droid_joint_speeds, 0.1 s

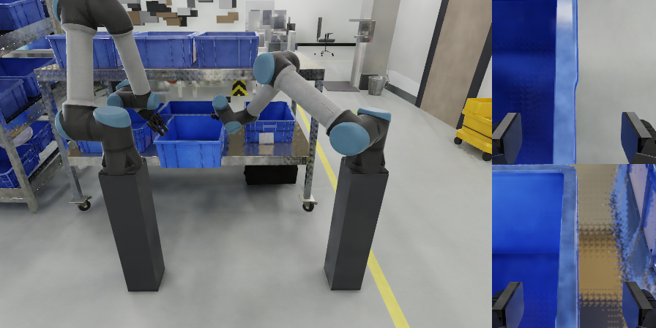R joints -135 -26 74 -183 -125 30, 619 116 215, 82 0 -57, -1 -100 -1, 60. L joints -189 -69 140 -166 -125 80, 394 413 221, -1 -58 -82, -100 1 0, 60. Camera -1045 -3 758, 89 -1 -45, -1 -100 0

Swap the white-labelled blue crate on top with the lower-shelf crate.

[0.00, 0.00, 0.00, 0.00, 0.00, 0.00, 0.30, 0.01, 0.00, 0.00, 0.01, 0.00, 0.00, 0.30]
